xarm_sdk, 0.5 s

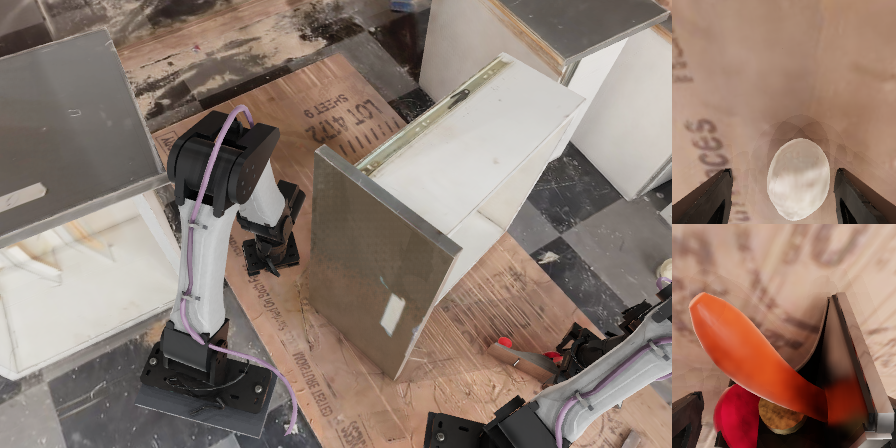R 201 -359 29, 2 34 -94, -95 30 9, 83. L 284 233 21, 12 18 -98, 52 -85 -9, 52. Camera -153 -20 991, 50 12 -86, 24 -97 0
right.set_servo_cartesian([201.0, -358.9, 29.4, 174.4, 19.4, -109.1])
right.set_gripper_position(786)
left.set_servo_cartesian([284.2, 232.9, 21.0, -174.9, -11.3, 30.1])
left.set_gripper_position(490)

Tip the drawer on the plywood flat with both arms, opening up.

right.set_servo_cartesian([200.7, -354.6, 95.7, 184.4, 23.1, -99.1])
right.set_gripper_position(798)
left.set_servo_cartesian([294.4, 224.3, 84.7, -176.7, -11.4, 34.0])
left.set_gripper_position(715)
